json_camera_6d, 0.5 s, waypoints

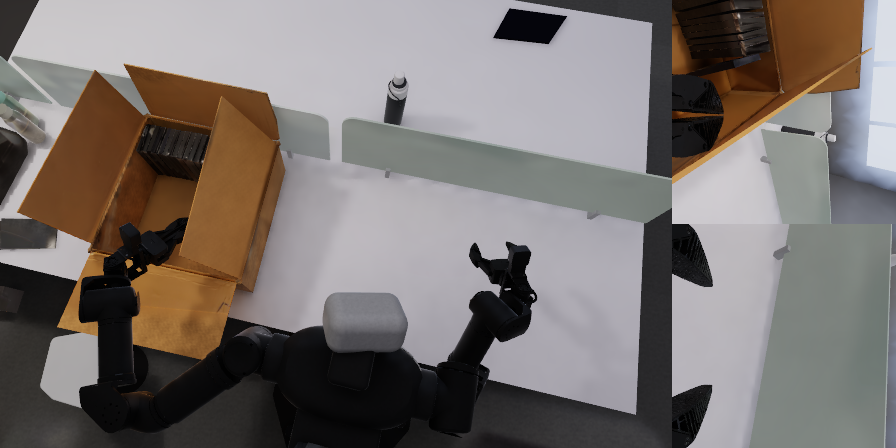R 471 54 1425, -3 -58 81, 100 -3 2, 92. L -406 -8 1334, 63 -53 56, 76 58 -30, 0. Camera 1624, -3 -30 -95
{"right": {"position": [0.471, 0.054, 1.425], "rotation": [-0.016, -0.813, -0.582, 0.999, -0.031, 0.016], "gripper": 0.092}, "left": {"position": [-0.406, -0.008, 1.334], "rotation": [0.165, -0.616, -0.770, 0.755, 0.582, -0.303], "gripper": 0.000}}

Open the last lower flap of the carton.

{"right": {"position": [0.471, 0.054, 1.425], "rotation": [-0.016, -0.813, -0.582, 0.999, -0.031, 0.016], "gripper": 0.092}, "left": {"position": [-0.338, 0.020, 1.294], "rotation": [0.103, -0.517, -0.850, 0.794, 0.557, -0.243], "gripper": 0.000}}
